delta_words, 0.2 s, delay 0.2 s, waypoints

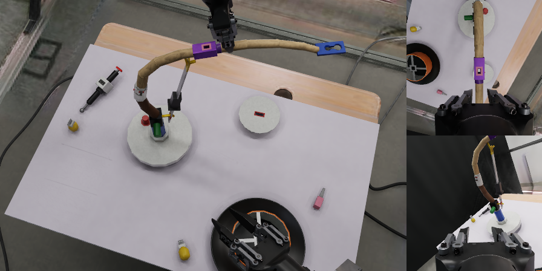R 38 744 157, -66 30 69, 74 43 52, 43. L 42 591 420, 19 98 3, -11 -1 99, 28. Camera 983, 0 92 39, 100 0 0

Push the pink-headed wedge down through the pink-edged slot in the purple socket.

R right 32 down 22 away 13 tipaway 4 ccw 13 tipright 11 open 7 L left 1 up 13 near 2 tipaway 0 open 5
